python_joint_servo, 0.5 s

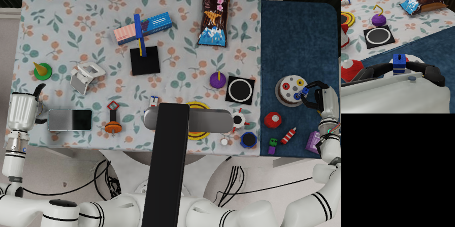R joints 27 -67 -5 -76 -62 55 57, 434 -442 102, 39 77 -51, 89 -45 1, 17, tips -4 82 128, -2 123 134, -12 91 82, -30 90 78, -49 95 76. L joints -8 -67 0 -90 86 83 9, 350 408 132, 44 -40 -80, 88 1 48, 105, tips 14 36 132, 14 156 141, 22 87 83, 39 88 76, 57 95 71. Camera 70 -19 1449, 20 1 -98, 5 -100 0
right.servo_j([0.467, -1.171, -0.095, -1.332, -1.086, 0.963, 0.992])
right.gripper.move(0.017)
right.move_thumb(-0.004, 0.082, 0.128)
right.move_index(-0.002, 0.123, 0.134)
right.move_middle(-0.012, 0.091, 0.082)
right.move_ring(-0.030, 0.090, 0.078)
right.move_little(-0.049, 0.095, 0.076)
left.servo_j([-0.134, -1.172, 0.008, -1.564, 1.495, 1.440, 0.152])
left.gripper.move(0.105)
left.move_thumb(0.014, 0.036, 0.132)
left.move_index(0.014, 0.156, 0.141)
left.move_middle(0.022, 0.087, 0.083)
left.move_ring(0.039, 0.088, 0.076)
left.move_little(0.057, 0.095, 0.071)

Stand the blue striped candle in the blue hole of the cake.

right.servo_j([0.455, -1.222, -0.092, -1.283, -1.094, 0.975, 1.002])
right.gripper.move(0.000)
